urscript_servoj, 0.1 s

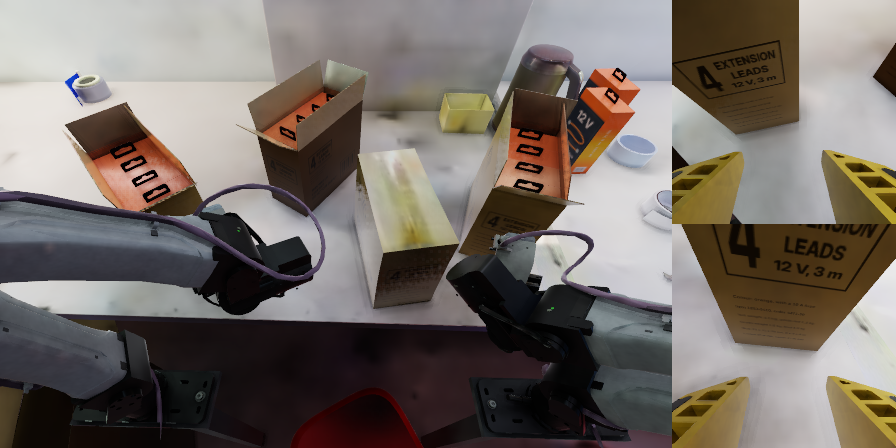R joints 47 55 9 -16 53 46, 209 -282 58, 78 -34 -53, -31 -94 15, 59. L joints -59 83 40 -56 -56 -95, 212 227 101, 66 51 -55, 56 -82 -8, 60. Camera -85 3 563, 63 3 -78, 3 -100 -1
servoj([0.8157, 0.9660, 0.1613, -0.2731, 0.9303, 0.7985]) # right
rq_move(95) # right
servoj([-1.0257, 1.4492, 0.6940, -0.9707, -0.9776, -1.6650]) # left
rq_move(92) # left

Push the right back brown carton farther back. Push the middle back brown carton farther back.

servoj([0.7137, 1.0590, 0.0957, 0.0991, 0.9318, 0.6631]) # right
rq_move(96) # right
servoj([-0.9483, 1.5440, 0.6199, -0.8543, -1.0681, -1.7338]) # left
rq_move(94) # left
